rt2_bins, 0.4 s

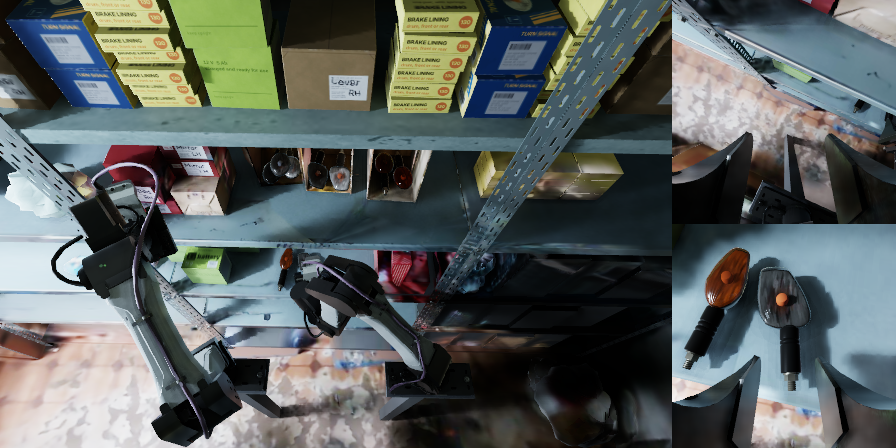R 308 61 79, 90 19 -40, 21 -98 1, 45. L 201 369 472, 67 30 -68, 41 -91 1, 59. Camera -163 -20 1143, 54 1 -84, 2 -100 1

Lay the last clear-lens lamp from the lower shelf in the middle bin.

0 146 131 94 128 128 131 122 128 128 128 128 128 128 81
